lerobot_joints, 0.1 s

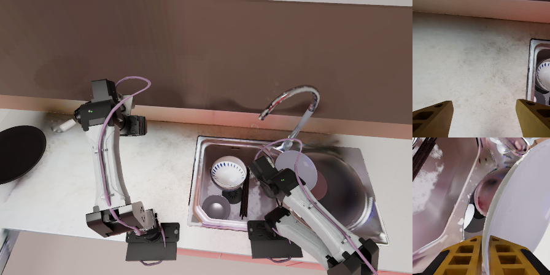R joints 31 43 36 -72 37 -1, 149 -255 338, 44 -43 -79, 33 -74 59, 4. L joints 13 78 99 -84 7 10, 276 272 521, 47 -2 -88, 1 -100 2, 61. Camera -169 27 1145, 54 -1 -84, -2 -100 -1
{"right_j1.pos": 31.4, "right_j2.pos": 42.9, "right_j3.pos": 35.7, "right_j4.pos": -72.1, "right_j5.pos": 36.5, "right_j6.pos": -1.1, "right_grip.pos": 5, "left_j1.pos": 12.8, "left_j2.pos": 77.9, "left_j3.pos": 98.7, "left_j4.pos": -83.9, "left_j5.pos": 6.6, "left_j6.pos": 10.4, "left_grip.pos": 65}

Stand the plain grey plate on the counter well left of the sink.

{"right_j1.pos": 41.4, "right_j2.pos": 40.3, "right_j3.pos": 39.4, "right_j4.pos": -77.3, "right_j5.pos": 41.7, "right_j6.pos": -3.1, "right_grip.pos": 0, "left_j1.pos": 12.8, "left_j2.pos": 77.9, "left_j3.pos": 98.7, "left_j4.pos": -83.9, "left_j5.pos": 6.6, "left_j6.pos": 10.4, "left_grip.pos": 64}
